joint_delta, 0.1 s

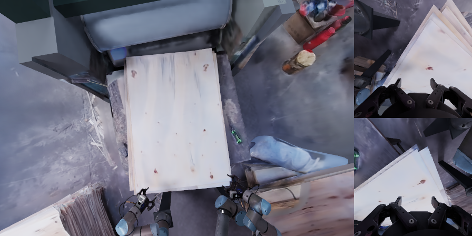R joints 44 -134 133 -83 -55 -99, 329 -258 255, 37 46 -80, -78 63 0, 88. L joints 90 -115 133 -125 -121 58, 357 325 246, 26 -52 -82, 89 46 -1, 88. Camera 778 36 1390, 10 -2 -99, -21 -98 0

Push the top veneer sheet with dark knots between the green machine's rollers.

R516514519495502449500 L510533503504468589500
